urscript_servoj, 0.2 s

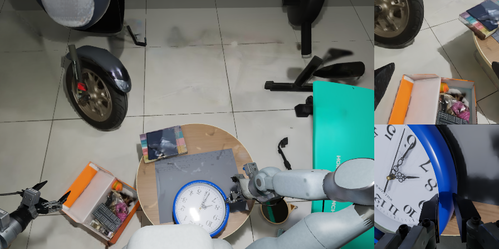R joints -98 -51 22 129 139 -20 -6, 246 -212 84, -7 37 -93, 16 -91 -37, 17. L joints 135 -52 -111 -123 -52 33 52, 300 439 266, 75 -34 -58, -40 -92 1, 101. Camera 67 -29 1213, 44 -2 -90, -4 -100 0
servoj([-1.7142, -0.8823, 0.3851, 2.2445, 2.4271, -0.3495, -0.1103]) # right
rq_move(212) # right
servoj([2.3488, -0.8998, -1.9327, -2.1474, -0.9099, 0.5840, 0.9073]) # left
rq_move(0) # left

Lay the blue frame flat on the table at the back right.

servoj([-1.6139, -0.9101, 0.3708, 2.2168, 2.4466, -0.4405, -0.1623]) # right
rq_move(255) # right
